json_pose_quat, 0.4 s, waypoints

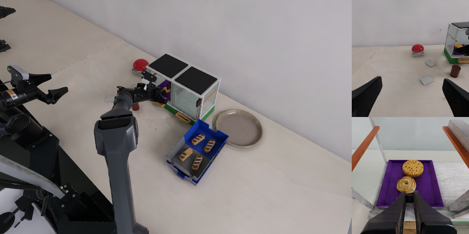R 497 64 77, 86 1 -51, 1 -100 0, 12. L 178 316 198, 97 8 -25, 5 -99 -9, 100. Camera 44 -403 698, 48 40 -78, 65 -76 0
{"right": {"position": [0.497, 0.064, 0.077], "rotation": [0.002, -0.869, -0.006, -0.495], "gripper": 0.012}, "left": {"position": [0.178, 0.316, 0.198], "rotation": [0.054, -0.790, 0.007, -0.610], "gripper": 0.100}}

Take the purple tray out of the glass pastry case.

{"right": {"position": [0.355, 0.053, 0.145], "rotation": [0.013, -0.878, -0.028, -0.477], "gripper": 0.000}}
